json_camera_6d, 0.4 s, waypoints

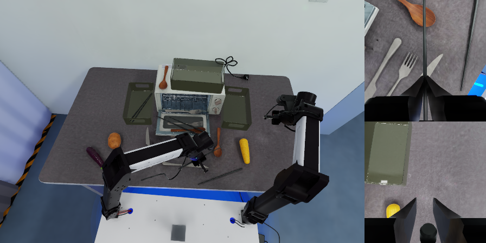R 432 -10 873, 1 4 100, 100 6 -1, 24. L 75 171 889, 25 37 90, 48 76 -45, 5. Camera 939, 2 -52 -85
{"right": {"position": [0.432, -0.010, 0.873], "rotation": [0.061, -0.997, 0.040, 0.998, 0.060, -0.008], "gripper": 0.024}, "left": {"position": [0.075, 0.171, 0.889], "rotation": [0.843, -0.538, -0.017, 0.475, 0.759, -0.445], "gripper": 0.005}}

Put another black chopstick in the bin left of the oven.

{"right": {"position": [0.432, -0.010, 0.873], "rotation": [0.061, -0.997, 0.042, 0.998, 0.061, -0.008], "gripper": 0.024}, "left": {"position": [-0.075, 0.103, 0.901], "rotation": [0.665, -0.743, 0.077, 0.722, 0.613, -0.322], "gripper": 0.000}}
